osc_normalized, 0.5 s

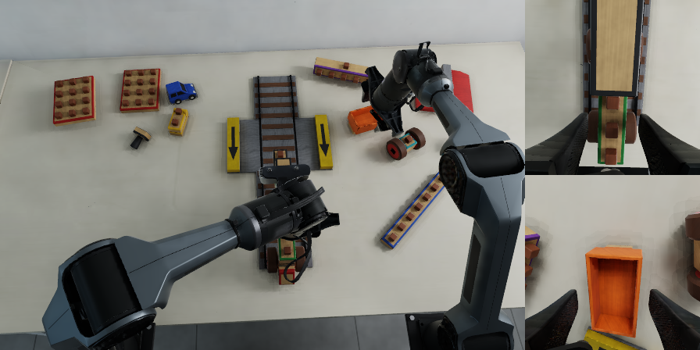R 502 -244 50, 20 5 -98, -94 -28 -21, 75. L 206 -17 119, 19 2 -98, 1 -100 -1, 55. Camera -25 34 827, 43 -1 -90, -3 -100 0

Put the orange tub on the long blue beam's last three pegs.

[0.017, 0.006, -0.096, 0.000, 0.000, 0.000, -0.53, 0.000, 0.000, 0.000, 0.000, 0.000, 0.000, -0.12]
